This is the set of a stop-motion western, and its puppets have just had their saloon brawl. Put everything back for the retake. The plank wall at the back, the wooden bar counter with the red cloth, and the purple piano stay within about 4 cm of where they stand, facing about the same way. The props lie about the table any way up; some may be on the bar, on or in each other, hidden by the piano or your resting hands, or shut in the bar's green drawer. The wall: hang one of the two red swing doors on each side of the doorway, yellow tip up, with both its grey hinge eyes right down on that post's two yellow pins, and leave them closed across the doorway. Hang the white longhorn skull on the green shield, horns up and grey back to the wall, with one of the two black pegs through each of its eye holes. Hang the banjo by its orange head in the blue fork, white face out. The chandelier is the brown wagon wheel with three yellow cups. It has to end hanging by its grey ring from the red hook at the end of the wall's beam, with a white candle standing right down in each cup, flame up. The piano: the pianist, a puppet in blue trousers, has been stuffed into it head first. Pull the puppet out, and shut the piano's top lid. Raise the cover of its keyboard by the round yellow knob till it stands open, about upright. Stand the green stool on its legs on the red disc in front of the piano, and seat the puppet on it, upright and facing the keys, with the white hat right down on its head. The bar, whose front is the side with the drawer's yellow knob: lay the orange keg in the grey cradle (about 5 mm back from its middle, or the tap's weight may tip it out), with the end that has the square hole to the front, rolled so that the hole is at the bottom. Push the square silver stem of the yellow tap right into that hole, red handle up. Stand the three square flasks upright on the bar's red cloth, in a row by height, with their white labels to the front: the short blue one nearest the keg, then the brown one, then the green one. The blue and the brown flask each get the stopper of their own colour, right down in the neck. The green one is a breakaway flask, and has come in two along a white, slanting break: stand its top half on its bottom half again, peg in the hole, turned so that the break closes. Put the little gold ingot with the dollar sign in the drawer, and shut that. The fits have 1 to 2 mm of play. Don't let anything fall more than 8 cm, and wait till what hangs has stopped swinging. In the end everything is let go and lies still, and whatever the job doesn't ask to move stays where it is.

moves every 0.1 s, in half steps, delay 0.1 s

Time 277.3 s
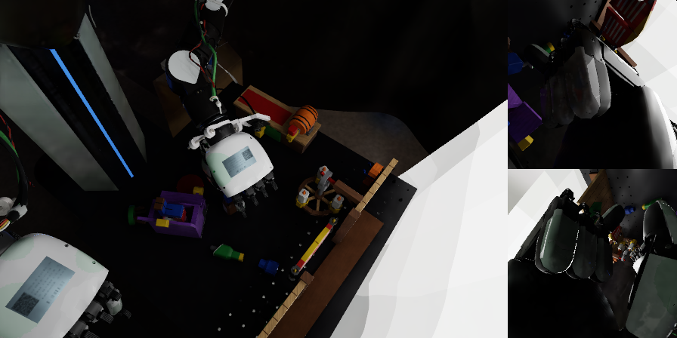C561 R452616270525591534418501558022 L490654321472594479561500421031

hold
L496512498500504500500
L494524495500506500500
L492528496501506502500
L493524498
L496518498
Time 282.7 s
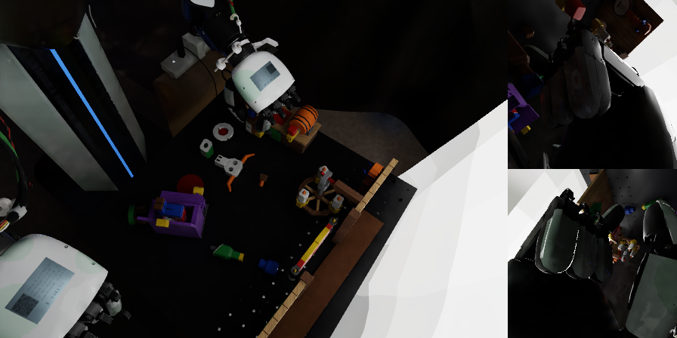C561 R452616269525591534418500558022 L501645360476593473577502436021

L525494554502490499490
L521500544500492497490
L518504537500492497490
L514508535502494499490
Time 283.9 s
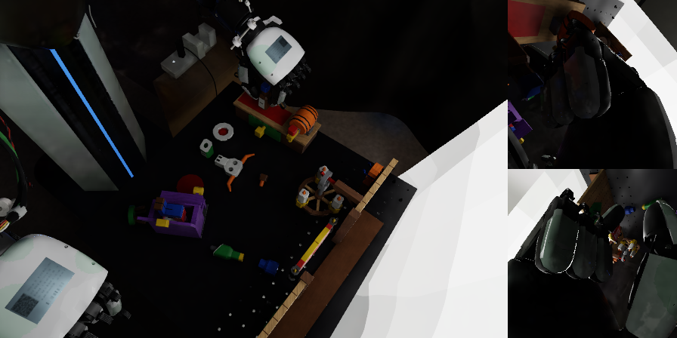C561 R452616269525591534418500558022 L507648375479594472583501444021

L504498505
hold
hold
L504504502
L505510504499496498490
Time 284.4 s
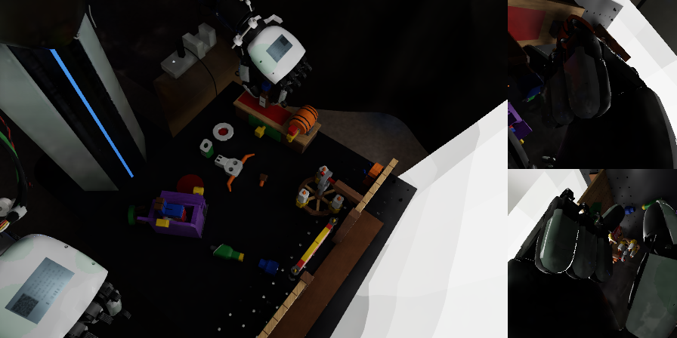C561 R452616269525591534418500558022 L507648375479594471583501444021

L504510505
L502510503
L502512499500498497490
L502512499
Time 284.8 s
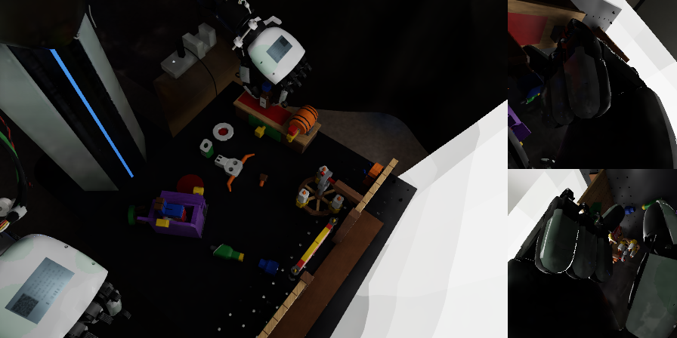C561 R452616269525591534418500558022 L507650376481594470584500446021

L500512500499500498490
L500508500
L502504503
hold
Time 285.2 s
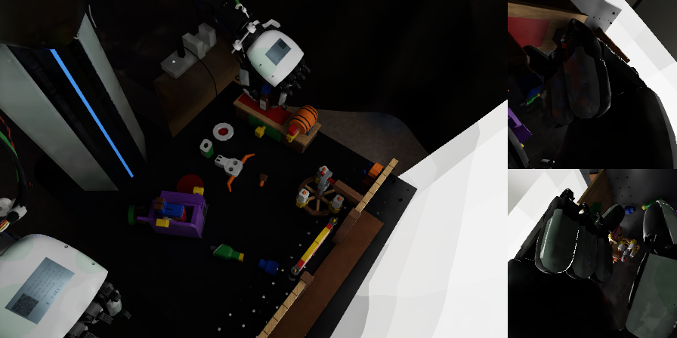C561 R452616269525591534418500558022 L507651376482593470584499446021

hold
L503500500500498500519
L503500500500498500519
L502500499500500500514
L502500499500500500508
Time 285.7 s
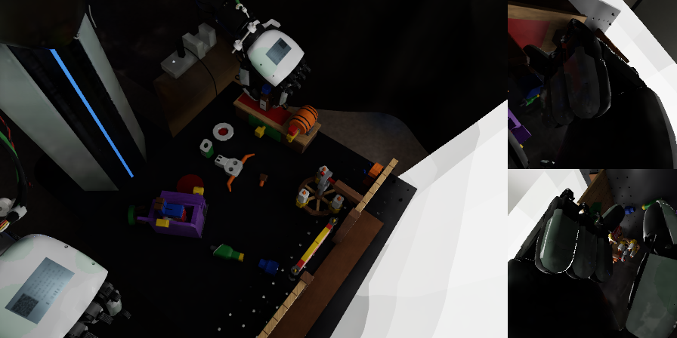C561 R452616269525591534418500558022 L507651376482594470584499446026

L500500500500500500506
L500500500502500499505
L500500500500500500505
L499500498500500500505
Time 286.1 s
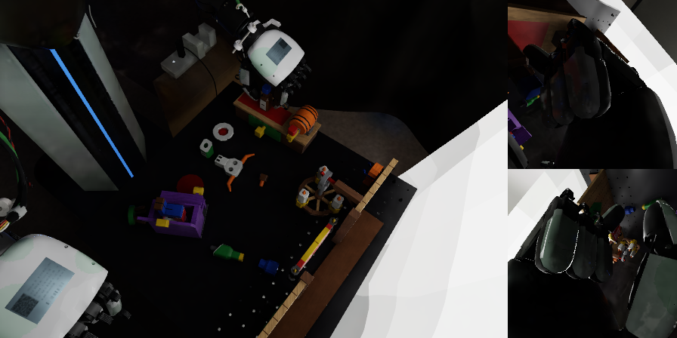C561 R452616269525591534418500558022 L508651376482594470584499446029

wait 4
L498480501
L500460503501502502500
L504438502
L511424504494498499500
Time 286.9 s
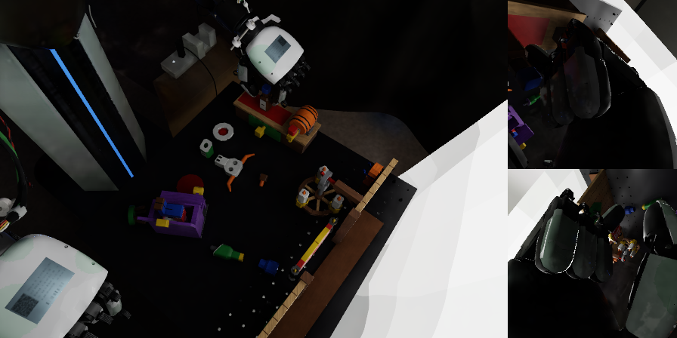C561 R452616269525591534418500558022 L507648377481595474583502445030

L513412500493498498500
L512404496493500498500
L510394477491504494500
L509386466491508492500
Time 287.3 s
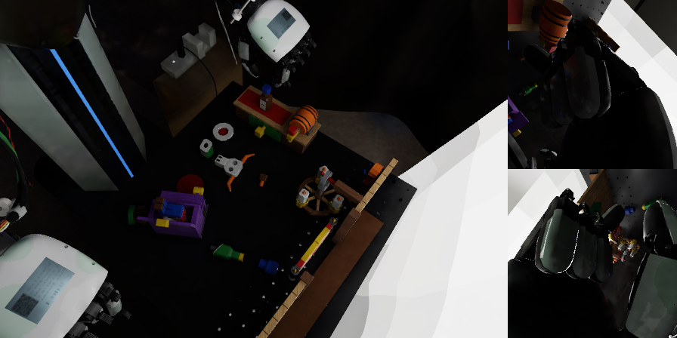C561 R452616269525591534418500558022 L508633378481595477582502442030

L504384449492514489500
L500382437493520488500
L497386427495526484500
L494390419497530480500
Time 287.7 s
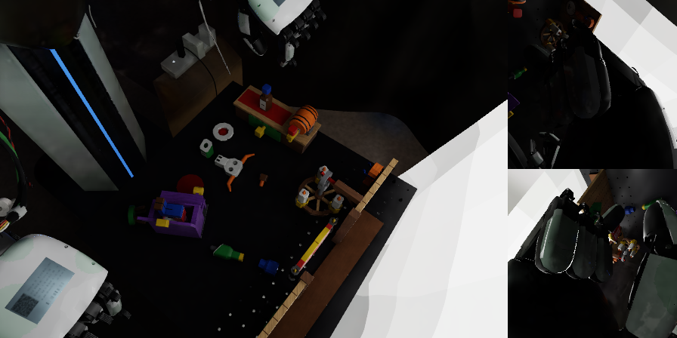C561 R452616269525591534418500558022 L509611370488597480573495432030

L491402412500534477500
L488414408500536477500
L488432411502534479500
L486448415504532479500
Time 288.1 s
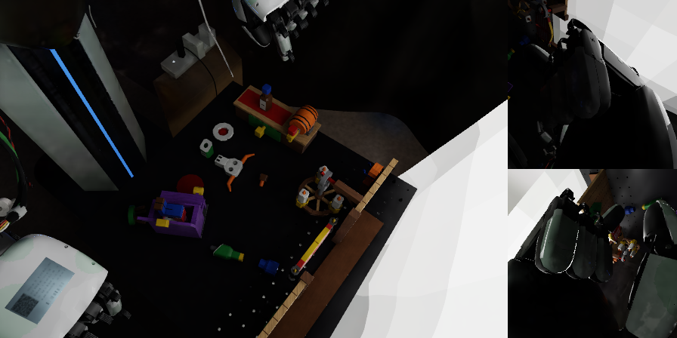C561 R452616269525591534418500558022 L509596355498599483555487418030

L489468443502522486500
L488478441502524486500
L489482433507528482500
L493488450504520489500
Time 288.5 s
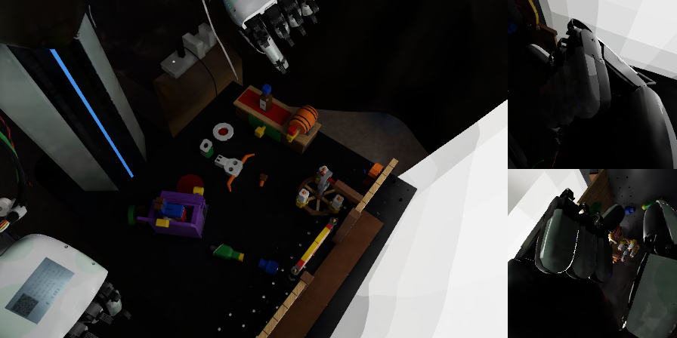C561 R452616269525591534418500558022 L508591346506599486542485410030

L488494444503522488500
L492500433504526482500
L491512422507530480500
L487518420507532480500
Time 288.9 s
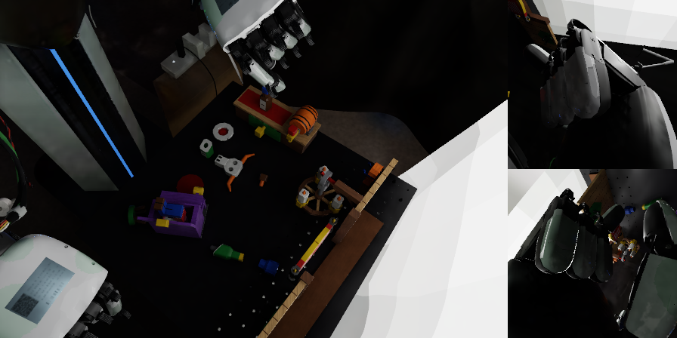C561 R452616269525591534418500558022 L507590335515598487525484404030

L487516447504522489500
L490524450504520489500
L494532442505524484500
L494532449504518489500
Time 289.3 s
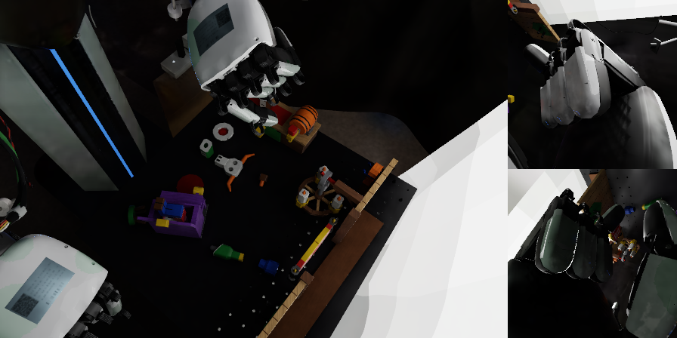C561 R452616269525591534418500558022 L506594322526596487504486401030

L491538452504518492500
L495546446505522486500
L496552448506520488500
L494560452506518491500
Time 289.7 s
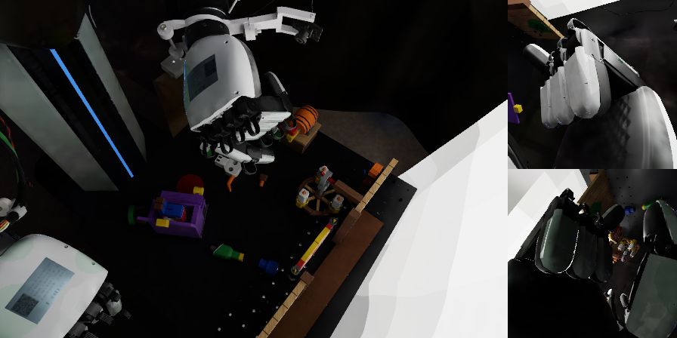C561 R452616269525591534418500558022 L505600314531594486492488401030

L494562452504520489500
L494568452506520488500
L497572457506516491500
L497574460504514492500
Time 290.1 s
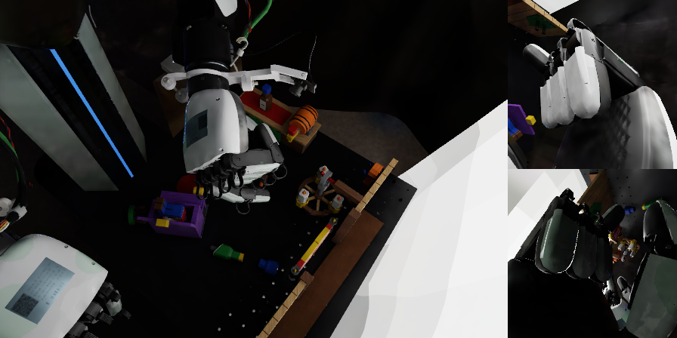C561 R452616269525591534418500558022 L505611305538591485479492403030

L497576462504514492500
L497578467504514492500
L499580468504512495500
L500580470504510495500
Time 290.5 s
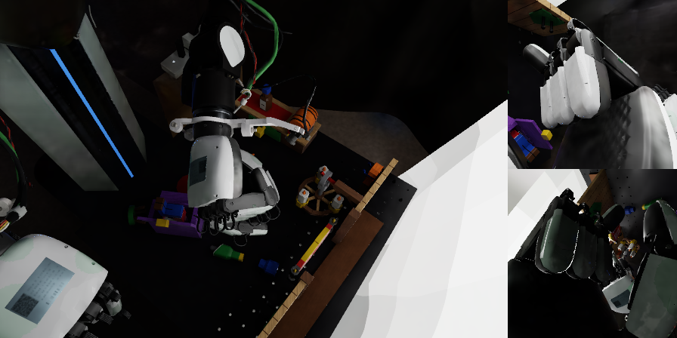C561 R452616269525591534418500558022 L505624299542589483469496405030

L499580473504510495500
L498580474504510495500
L497570480503508498500
L498568484
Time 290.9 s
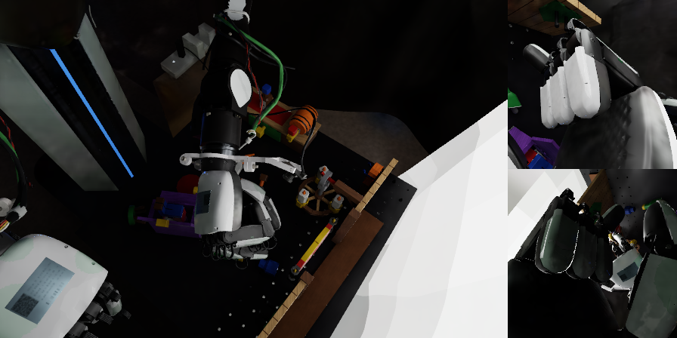C561 R452616269525591534418500558022 L506640294545587481463500407030

L500562487500504500500
L500558490
L500540493
L499532496
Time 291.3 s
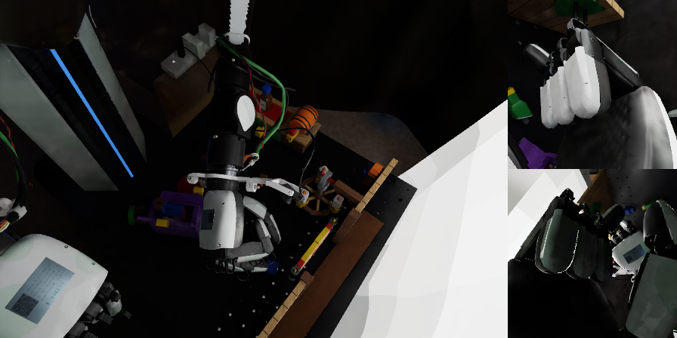C561 R452616269525591534418500558022 L506649292545587481461500408030

L498528497
L499528498
L500526500
L500520500
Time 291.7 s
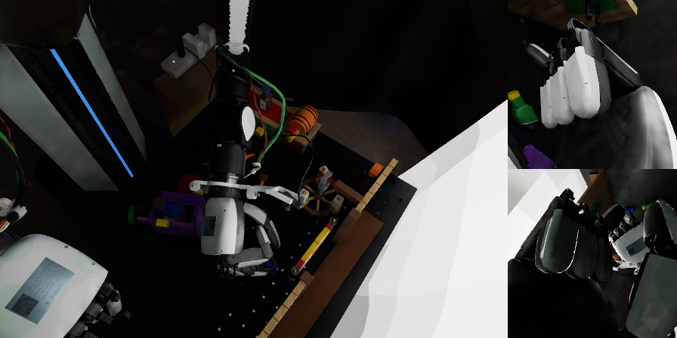C561 R452616269525591534418500558022 L506653291545587481461500408030

L500518500
L500518500
L500520500
L500514500
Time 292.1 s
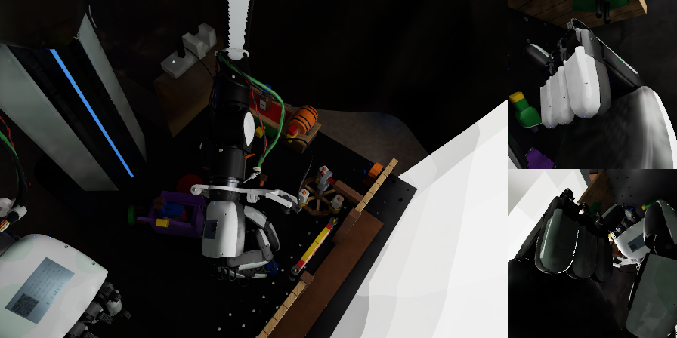C561 R452616269525591534418500558022 L507657291545587480461499408030

L500508500
hold
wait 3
L506512498
L509522498
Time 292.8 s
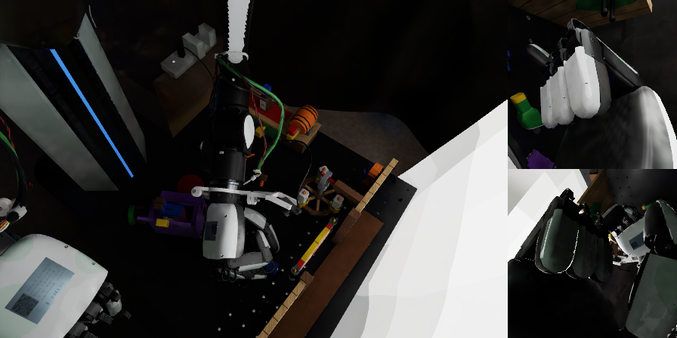C561 R452616269525591534418500558022 L507658291545587480461499408030

L510526500
L507524500
L505518496
L502516496
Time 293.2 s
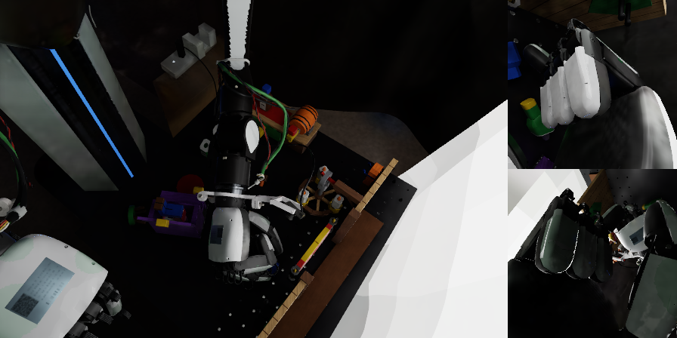C561 R452616269525591534418500558022 L509662291545587481461499408030

L502514496
L502514499
L503514498
L502510499
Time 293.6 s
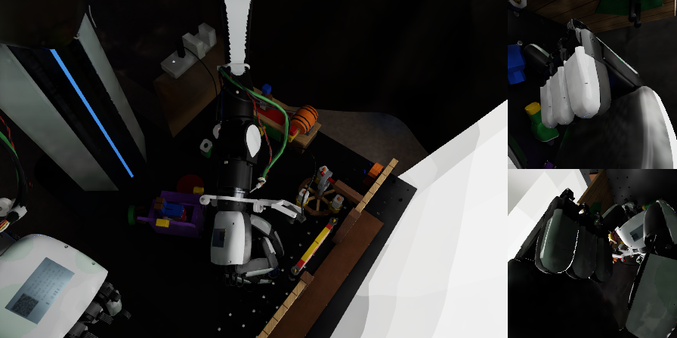C561 R452616269525591534418500558022 L509665290545587481461499408030

L500504500
hold
hold
hold
L499500498499500498468
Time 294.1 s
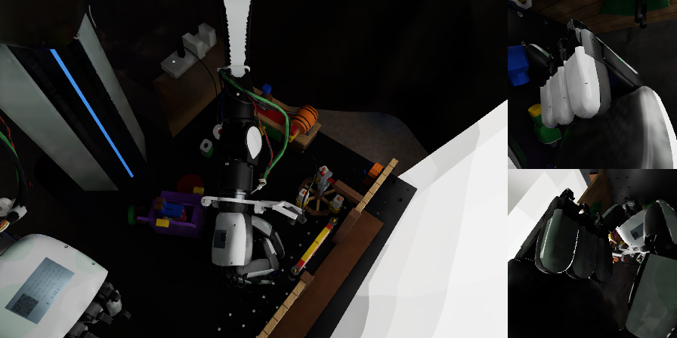C561 R452616269525591534418500558022 L509665290545587481461500408030

L500500500499500498468
L497502500500500500480
L497502500500500500484
L497502500501500502484
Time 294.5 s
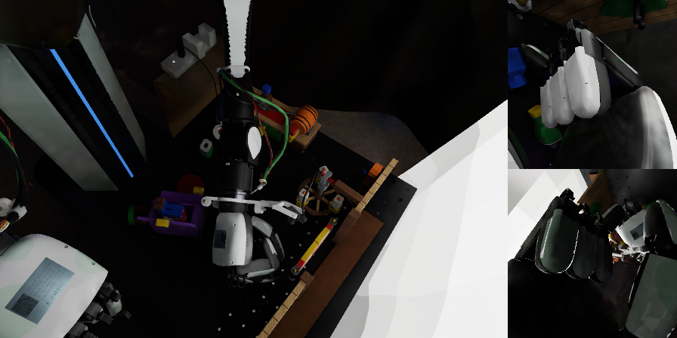C561 R452616269525591534418500558022 L510665290546587480462499408021

L497502500501500502484
hold
hold
hold
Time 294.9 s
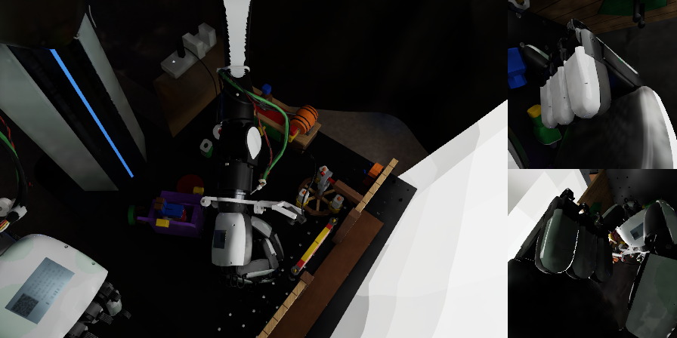C561 R452616269525591534418500558022 L509665290546587480461499408021

hold
L498478501
L500456503
L501462502
L510474500
L510492503
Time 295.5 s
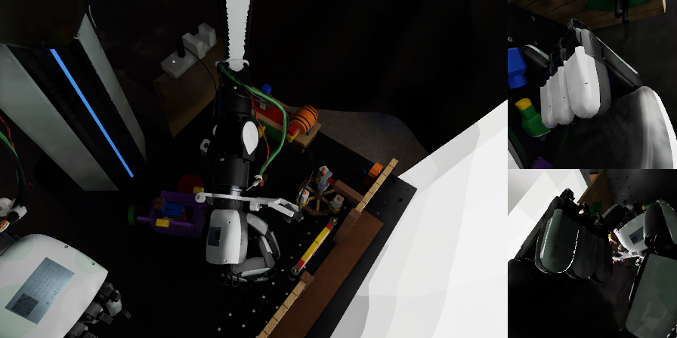C561 R452616269525591534418500558022 L508661290544587480461499408021

L508496504
L507496502
L507496502
L507498502
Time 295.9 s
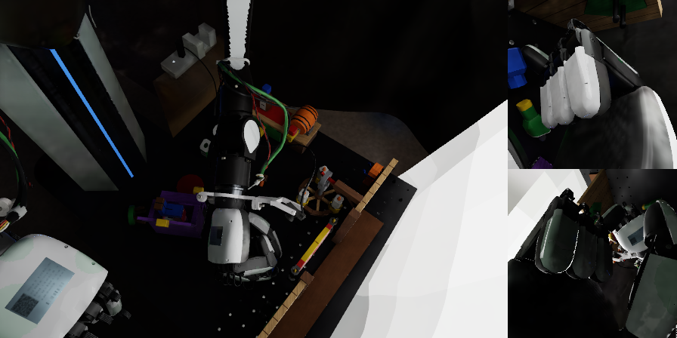C561 R452616269525591534418500558022 L508661290545587481461500408021

L507498502
L507498502
L506496501
L506496501
L506498501
L504498502
L504498502
L503452508492502503490
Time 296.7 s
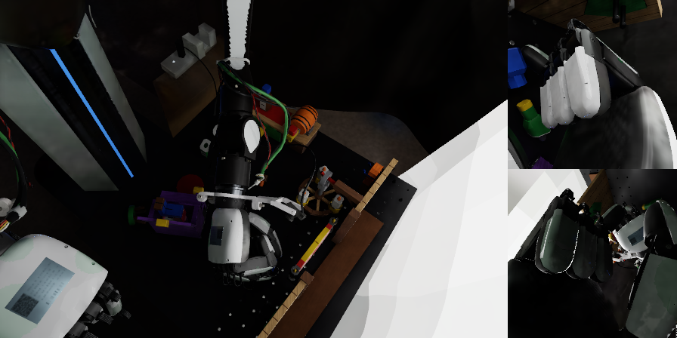C561 R452616269525591534418500558022 L508661290545587481461500408021

L503408510483504508490
L508384524475500516490
L517386540471496525490
L521408554476494528490
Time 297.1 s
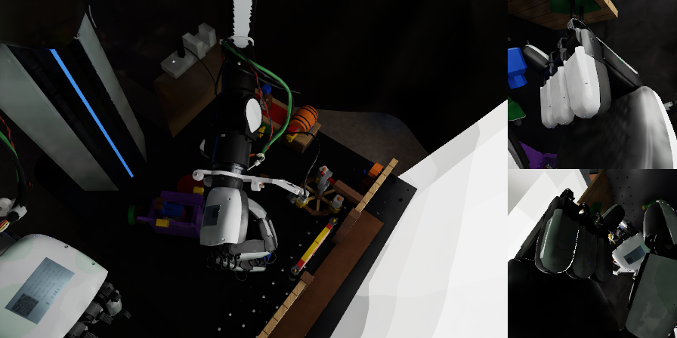C561 R452616269525591534418500558022 L505647292535589471460486409021

L523420560477494530490
L521430562479492528490
L519436561479492528490
L514448562482492529490
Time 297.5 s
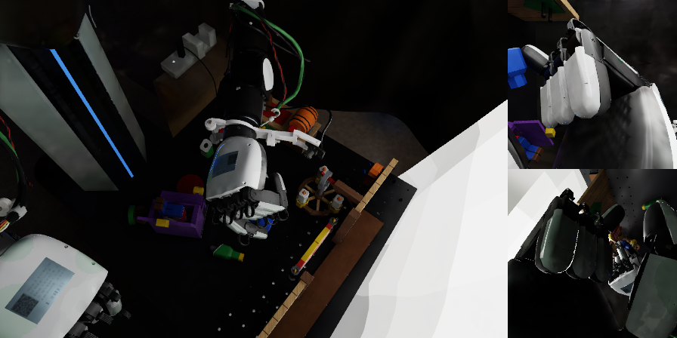C561 R452616269525591534418500558022 L505633301516590459469465412021

L513454563481490532490
L510460563484490532490
L510464563484490532490
L508470564486490531490
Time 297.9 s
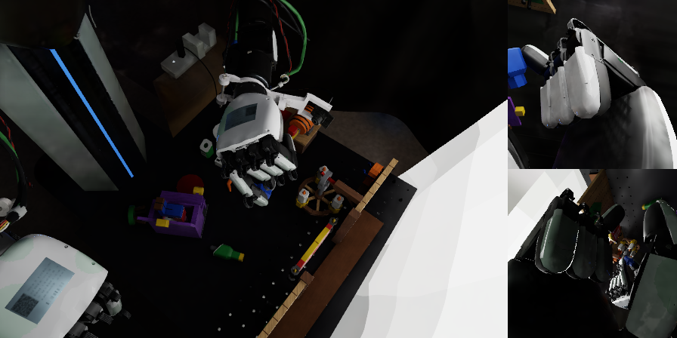C561 R452616269525591534418500558022 L505624312494585448485447416021

L508472564486490531490
L507476565487488532490
L507480565489488531490
L505484566489486531490
